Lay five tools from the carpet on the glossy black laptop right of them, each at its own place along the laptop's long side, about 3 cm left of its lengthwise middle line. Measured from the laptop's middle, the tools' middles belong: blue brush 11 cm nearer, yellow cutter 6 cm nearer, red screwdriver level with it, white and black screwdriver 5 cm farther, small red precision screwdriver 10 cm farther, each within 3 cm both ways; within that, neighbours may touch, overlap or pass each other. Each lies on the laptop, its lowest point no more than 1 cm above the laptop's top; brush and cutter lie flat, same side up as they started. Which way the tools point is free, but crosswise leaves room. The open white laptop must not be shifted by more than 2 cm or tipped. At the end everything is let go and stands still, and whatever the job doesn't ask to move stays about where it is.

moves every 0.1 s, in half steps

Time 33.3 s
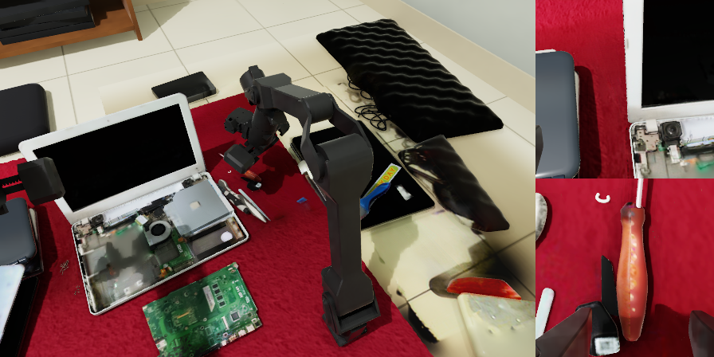C550 R486658402475595517558501581039 L392608338468566568591501541086

hold
hold
hold
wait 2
R495506505500500500495
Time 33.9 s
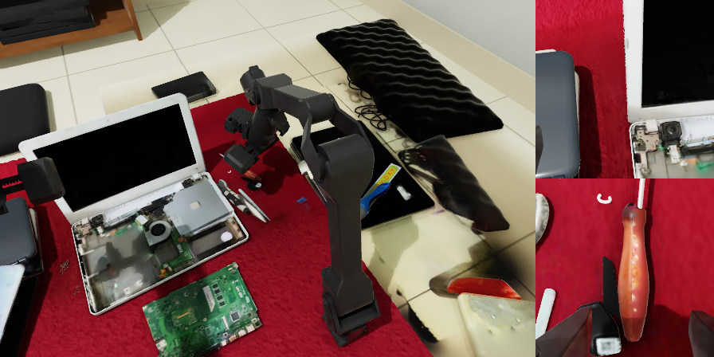C550 R486658402475595517558501581037 L392608338468566568591501541086

R488518509500500500495
R484522513
R484524512
R488520511
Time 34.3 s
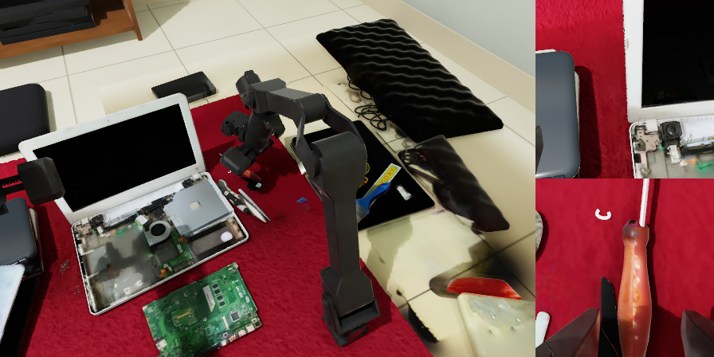C550 R483663404475595517558501582033 L392608338468566568591501541086

R488520511
R484522512500498500500
R484524512
R484524512
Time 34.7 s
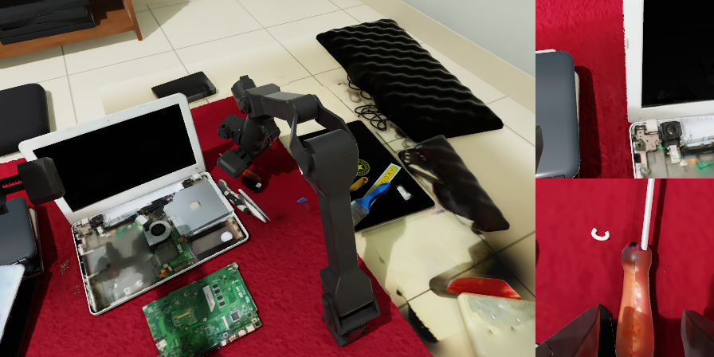C550 R480667406475595517557501582033 L392608338468566568591501541086

R486520511
R489522508
R491526508
R493528508
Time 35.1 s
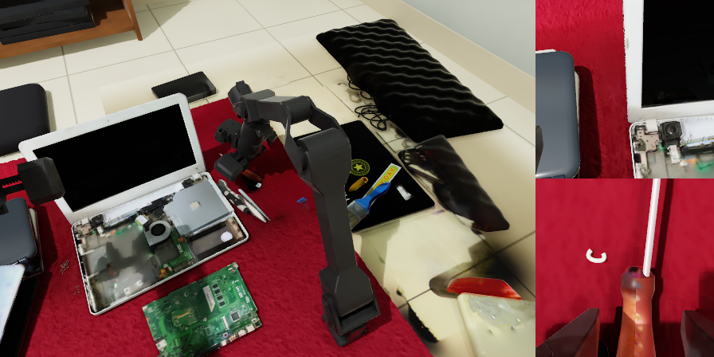C550 R478672408475595517557501582033 L392608338468566568591501541086

R495524505
R495520503
R496510503500500500495
R500506500500500500495
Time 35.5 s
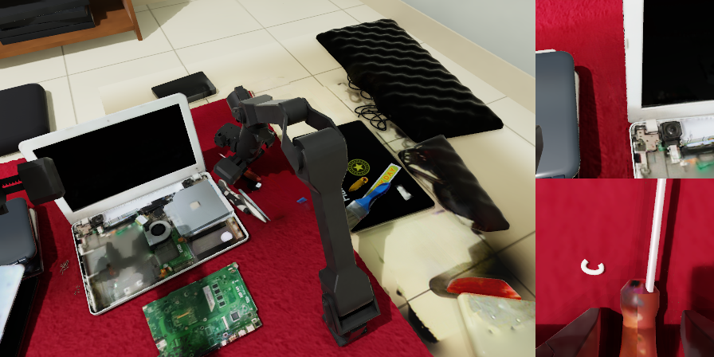C550 R477675408475595517557500582028 L392608338468566568591501541086

R498502500500500500490
R500502500500500500490
R498500502500500500490
R500502500500500498492
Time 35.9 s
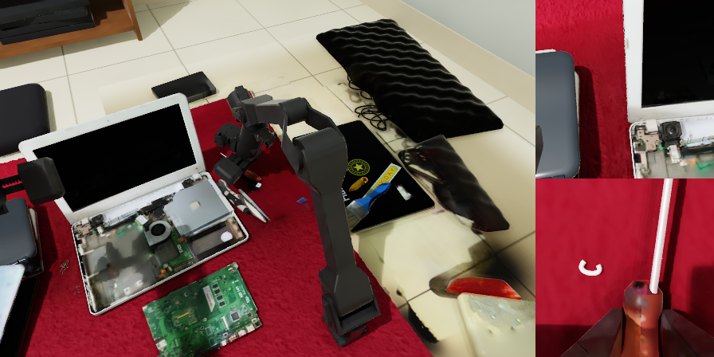C550 R477675409475595517557500582015 L392608338468566568591501541086

R500502500500500500495
R500502500500500500493
R502488498500500500493
R504476497500500500495
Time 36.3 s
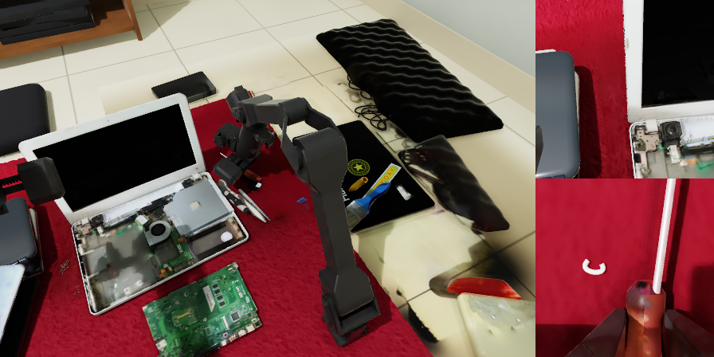C550 R477674408475595517557501582013 L392608338468566568591501541086

R505470497500500500495
R504468499500500500505
R504468497
R505468497
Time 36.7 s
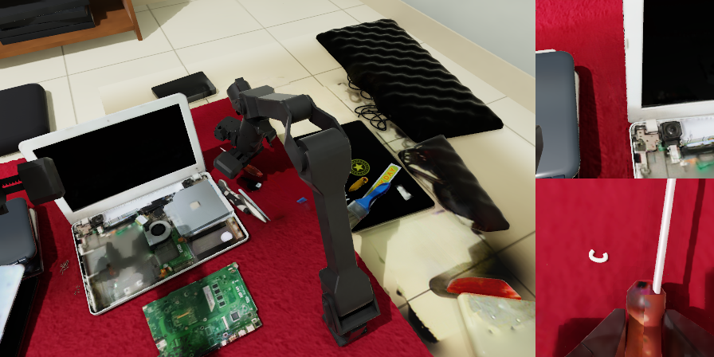C550 R478668408475596516557501582013 L392608338468566568591501541086

R504468497
R502474498
R502486500
R500494500
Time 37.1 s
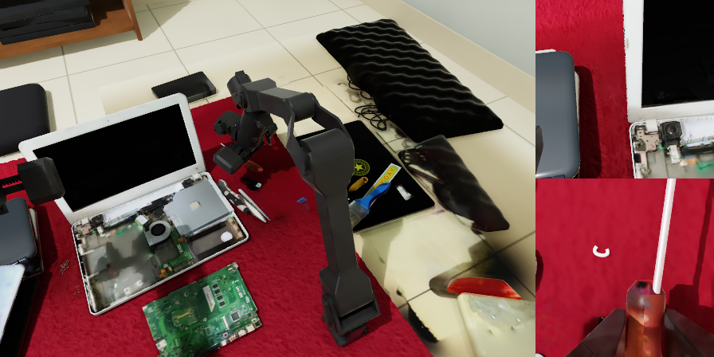C550 R479665407475595516557501582013 L392608338468566568591501541086

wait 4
R505498503500504500500
R517500505500512500500
R537500511498526498500
R556502513495540497500
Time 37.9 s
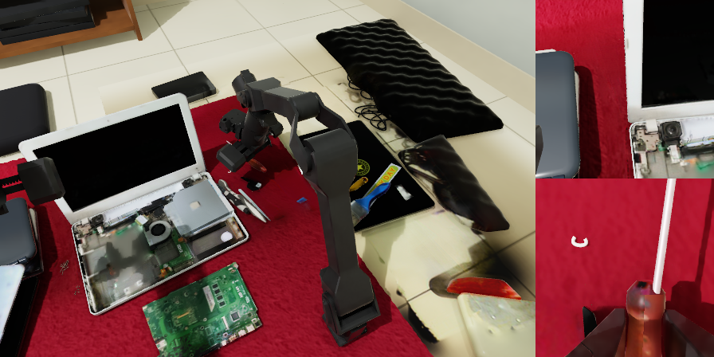C550 R483664409478596518566501575013 L392608338468566568591501541086

R570502514493552497500
R582504511494560499500
R594504511496568499500
R604504507495574497500
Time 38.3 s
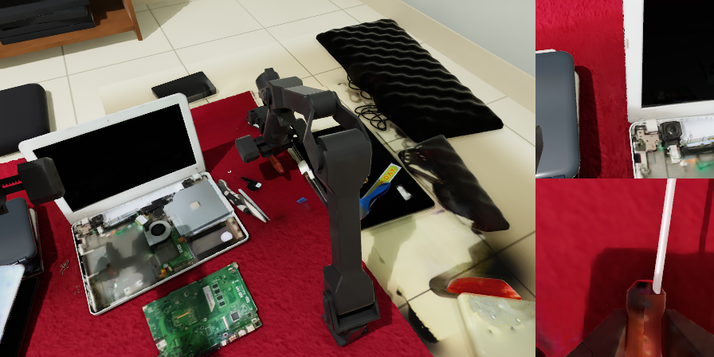C550 R500665411489597522592502540013 L392608338468566568591501541086

R607504502495578497500
R610502497498580498500
R611502493500582500500
R608500488502580500500
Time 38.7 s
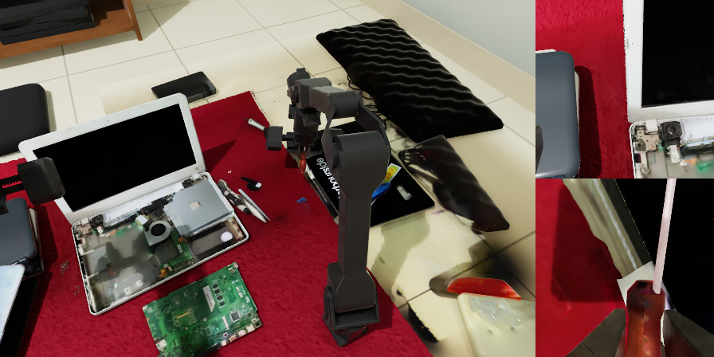C550 R522665411504597523599500485013 L392608338468566568591501541086

R603500482504576497500
R594500478504572497500
R583498478506566499500
R571498479506556499500
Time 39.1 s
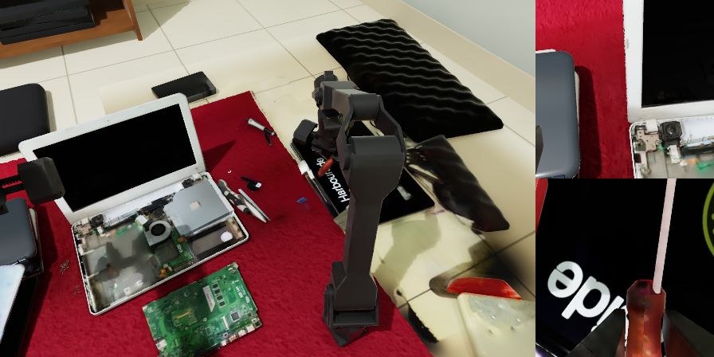C550 R540664407517596521580499440013 L392608338468566568591501541086

R557500480505544497500
R541500483504534497500
R524500489502520500500
R511500496500508500500
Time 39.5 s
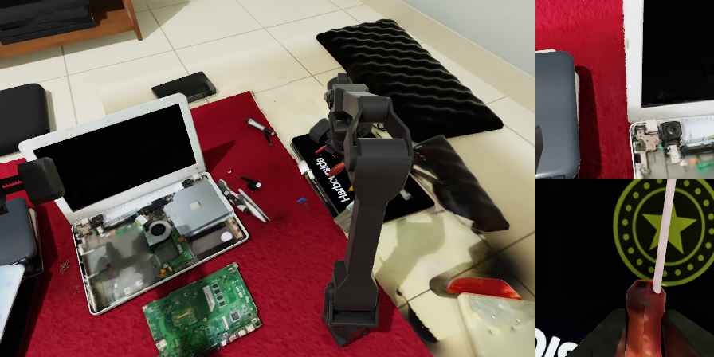C550 R547664404523595520566499425013 L392608338468566568591501541086

R504500497
hold
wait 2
R500512500
R500524500
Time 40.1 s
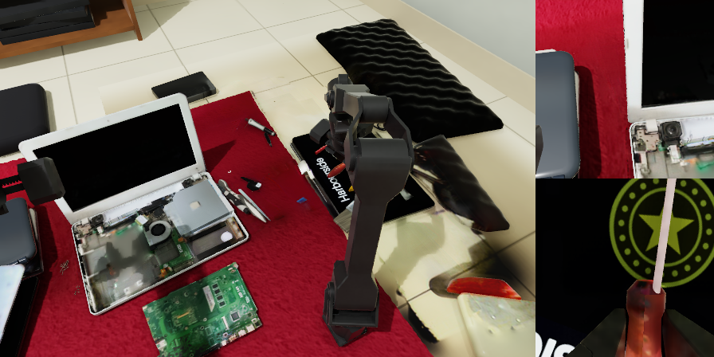C550 R547665404523595519566499425013 L392608338468566568591501541086

R500530500
R500528500
R500518500
R502514500
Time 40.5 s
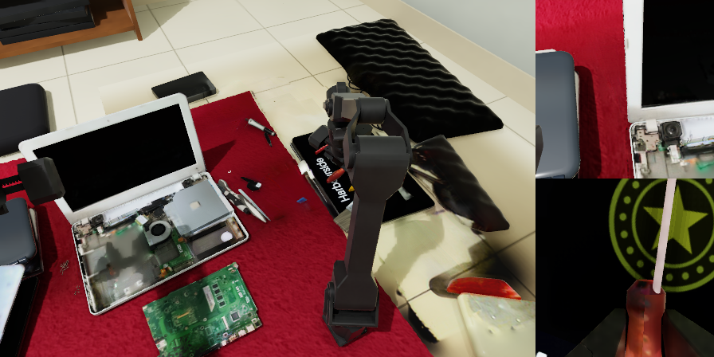C550 R547670404523595519566499425013 L392608338468566568591501541086

R500512500
R500510500
R500506500
R500504500500500500516
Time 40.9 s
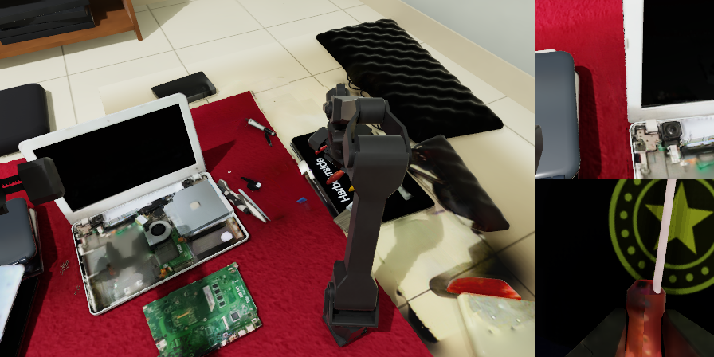C550 R547671404523595519566499425015 L392608338468566568591501541086

R500502498500500500516
R500498500500500500510
R500496498
R500484500
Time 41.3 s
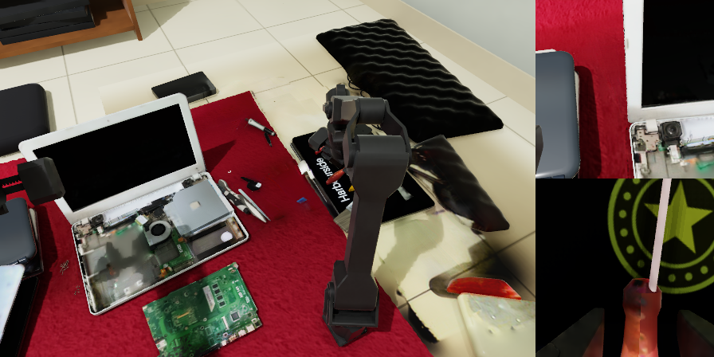C550 R547671404523595519566499425029 L392608338468566568591501541086

R500474500
R500470500
R500470500
R500472500500500500505
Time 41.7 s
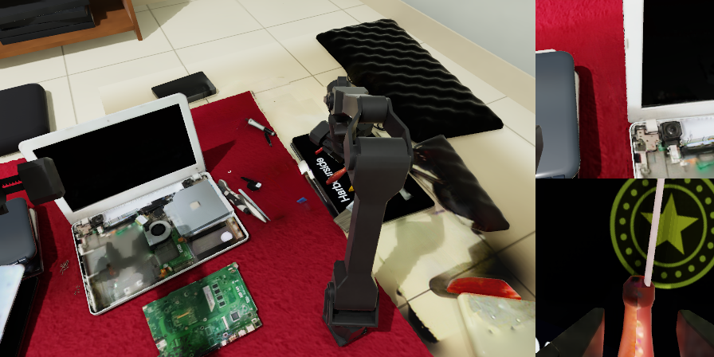C550 R547665404523595519566499425030 L392608338468566568591501541086

R500474500500500500505
R500484500
R500494498
hold
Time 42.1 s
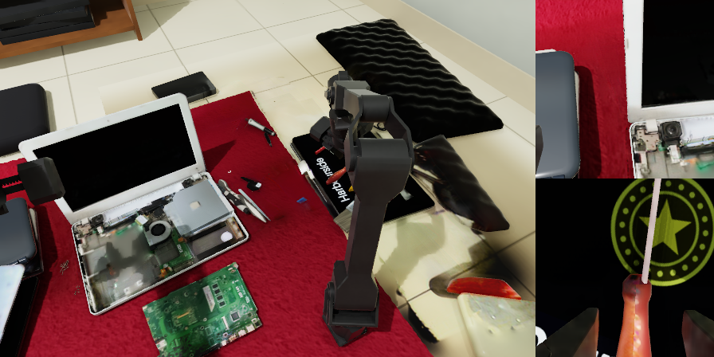C550 R547663404523595519566499425034 L392608338468566568591501541086

hold
R498500502500498502500
R492500510500492502500
R484498520500480502500
R474498532501470504500
R468498542501462506500
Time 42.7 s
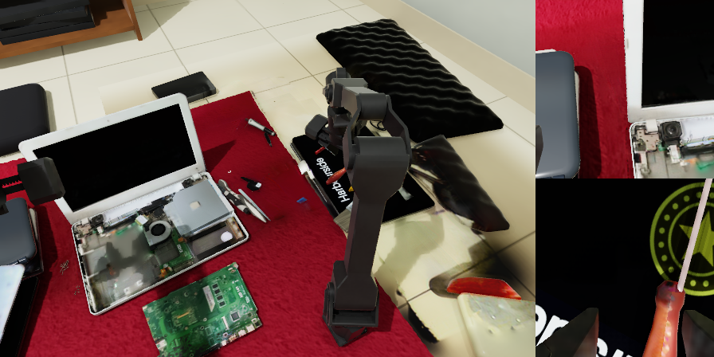C550 R544662409518596522577501436034 L392608338468566568591501541086

R459496549501454506500
R452494553503448505500
R445494559505442505500
R441492559509438504500
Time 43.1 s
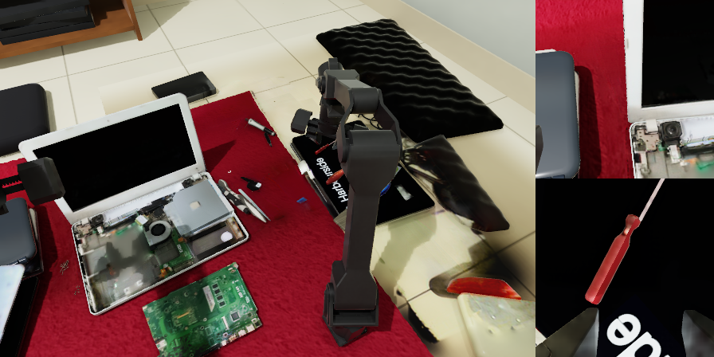C550 R534662420504596529595506468034 L392608338468566568591501541086

R437490560511434504500
R435490561513432503500
R431490560515430503500
R432488555518432500500
